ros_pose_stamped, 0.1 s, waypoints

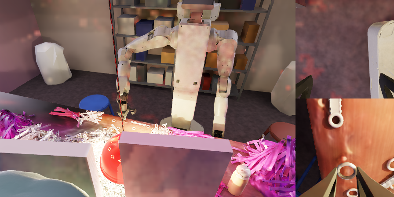R 261 -449 44, 2 -1 -100, 100 -5 2, 26. L 116 333 -320, 18 8 -98, -12 -99 -10, 89. Base. Camera 1266 31 986, -79 -22 -57, -27 96 0
right_pose: {position: {x: 0.2608, y: -0.4494, z: 0.0441}, orientation: {x: 0.726, y: 0.688, z: 0.003, w: 0.009}}
right_gripper: {position: 0.0263}
left_pose: {position: {x: 0.1163, y: 0.3331, z: -0.3198}, orientation: {x: -0.993, y: 0.063, z: -0.087, w: 0.045}}
left_gripper: {position: 0.0893}
base: {forward: 0.0000, left: 0.0000, turn_left: 0.000}

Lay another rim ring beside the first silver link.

right_pose: {position: {x: 0.2430, y: -0.4315, z: 0.0162}, orientation: {x: 0.724, y: 0.689, z: -0.005, w: -0.007}}
right_gripper: {position: 0.0135}
left_pose: {position: {x: 0.1161, y: 0.3331, z: -0.3197}, orientation: {x: -0.993, y: 0.060, z: -0.089, w: 0.047}}
base: {forward: -0.0002, left: -0.0001, turn_left: -0.002}
